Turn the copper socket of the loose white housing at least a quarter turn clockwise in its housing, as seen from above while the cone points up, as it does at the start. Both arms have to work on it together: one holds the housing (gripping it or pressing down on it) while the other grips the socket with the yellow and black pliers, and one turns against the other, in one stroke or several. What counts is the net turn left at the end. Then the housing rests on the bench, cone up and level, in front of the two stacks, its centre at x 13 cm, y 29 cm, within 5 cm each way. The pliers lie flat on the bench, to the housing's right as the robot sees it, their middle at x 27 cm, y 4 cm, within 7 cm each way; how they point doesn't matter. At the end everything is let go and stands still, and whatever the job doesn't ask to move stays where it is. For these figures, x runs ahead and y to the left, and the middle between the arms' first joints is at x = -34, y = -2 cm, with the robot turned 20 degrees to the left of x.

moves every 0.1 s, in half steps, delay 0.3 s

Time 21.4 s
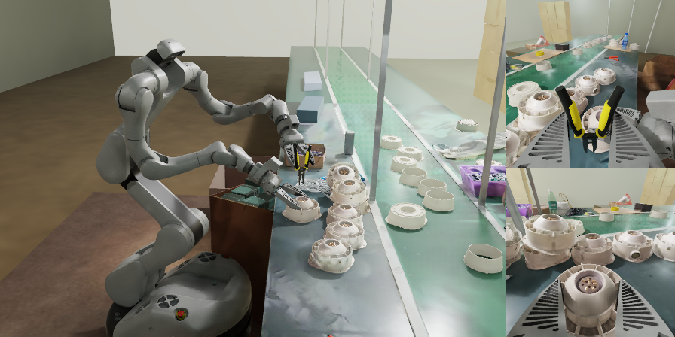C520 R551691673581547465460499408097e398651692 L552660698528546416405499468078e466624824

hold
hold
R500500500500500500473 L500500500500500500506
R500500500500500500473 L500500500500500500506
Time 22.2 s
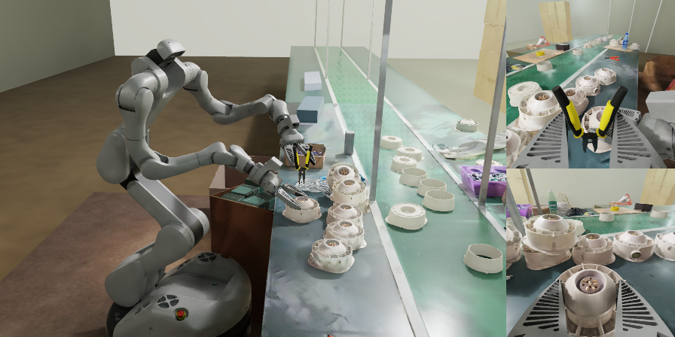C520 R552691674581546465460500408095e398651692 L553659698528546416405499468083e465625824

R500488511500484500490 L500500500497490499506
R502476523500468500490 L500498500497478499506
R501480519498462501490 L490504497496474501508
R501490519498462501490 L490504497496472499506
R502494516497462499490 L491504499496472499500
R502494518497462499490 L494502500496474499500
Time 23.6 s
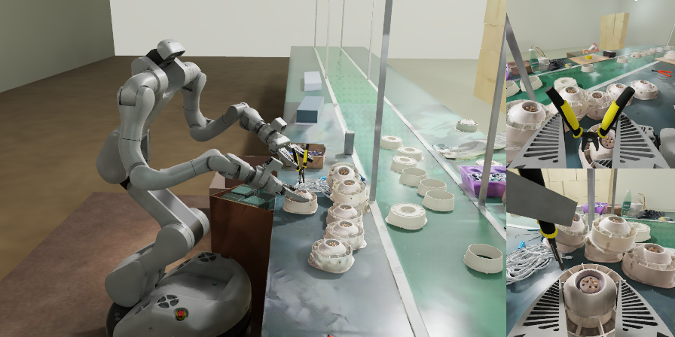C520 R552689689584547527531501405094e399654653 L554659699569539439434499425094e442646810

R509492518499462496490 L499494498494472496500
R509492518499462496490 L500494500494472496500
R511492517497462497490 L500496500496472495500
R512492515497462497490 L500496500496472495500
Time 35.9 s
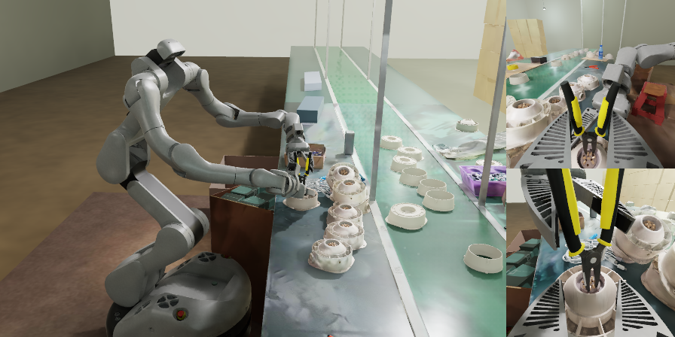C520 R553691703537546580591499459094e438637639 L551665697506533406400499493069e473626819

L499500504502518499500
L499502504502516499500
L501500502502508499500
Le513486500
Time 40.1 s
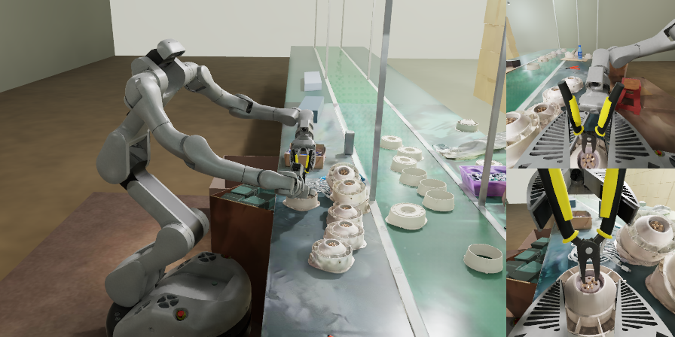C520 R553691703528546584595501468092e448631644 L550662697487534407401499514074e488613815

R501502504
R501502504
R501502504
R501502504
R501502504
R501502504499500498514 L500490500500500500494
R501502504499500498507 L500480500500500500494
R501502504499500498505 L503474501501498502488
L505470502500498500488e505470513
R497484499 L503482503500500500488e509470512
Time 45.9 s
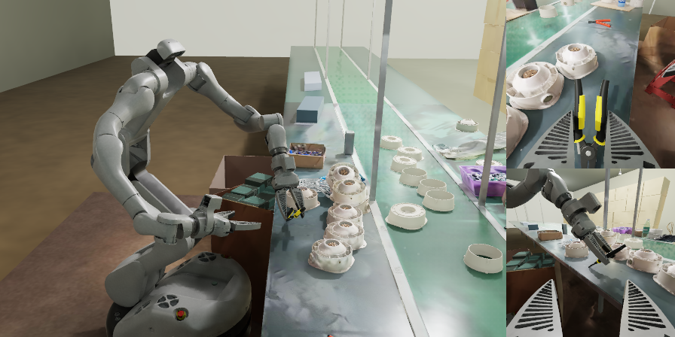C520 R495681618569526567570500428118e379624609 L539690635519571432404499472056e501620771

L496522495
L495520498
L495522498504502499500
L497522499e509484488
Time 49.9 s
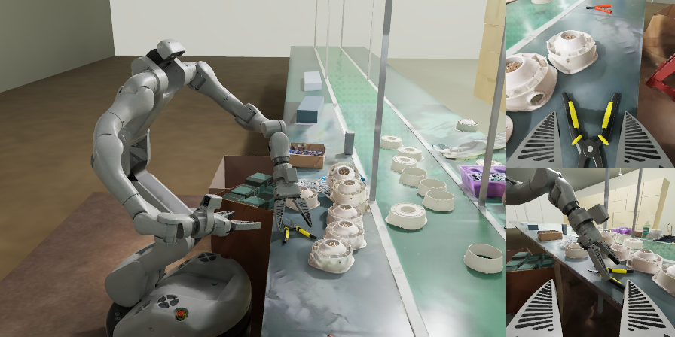C520 R496681618569526567570500428118e379624609 L539696631518574435404500473111e502616764

L492462541492500496500
L492500520
L498506505
L496504501
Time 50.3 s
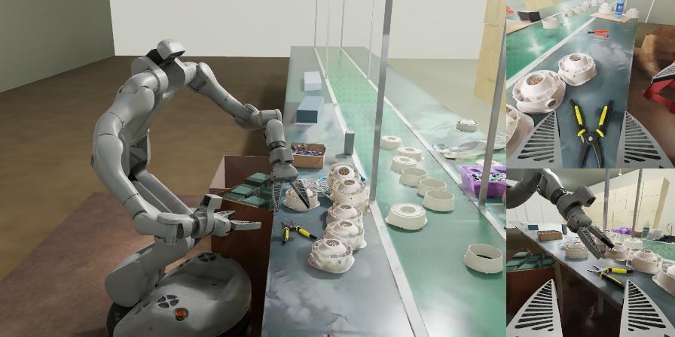C520 R496681618569526567570500428118e379624609 L537681639520566427404500473111e500620779

L496504501
L498504501
hold
hold
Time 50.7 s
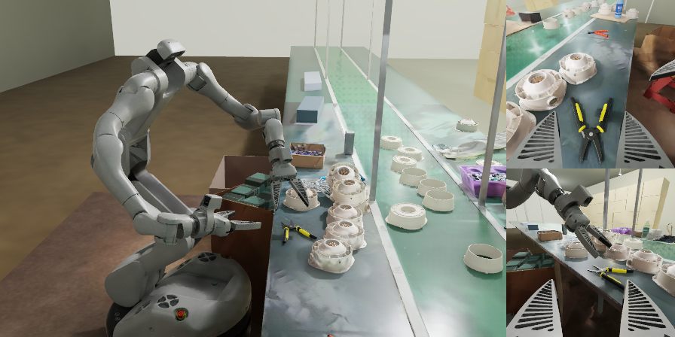C520 R496681618569526567570500428118e379624609 L537681640520566427404500473111e500620781

hold
hold
hold
hold
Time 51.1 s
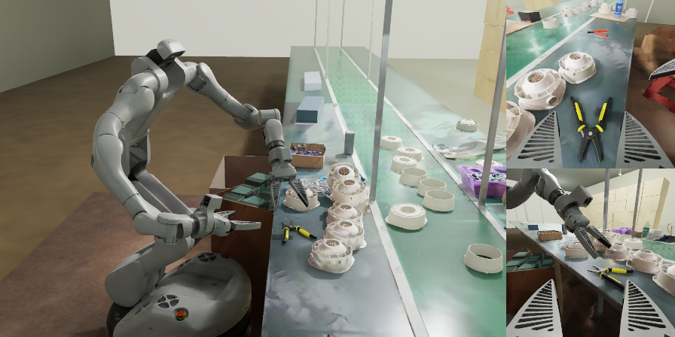C520 R496681618569526567570500428118e379624609 L537682640520566427404500473111e500620781

hold
hold
hold
hold
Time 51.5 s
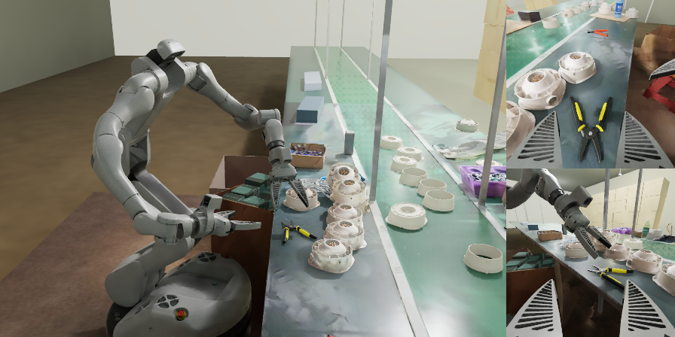C520 R496681618569526567570500428118e379624609 L537682640520566427404500473111e500620781

hold
hold
hold
hold
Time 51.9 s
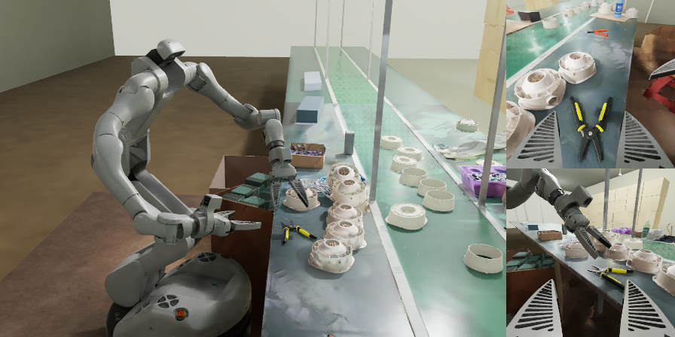C520 R496681618569526567570500428118e379624609 L537682640520566427404500473111e500620781

done
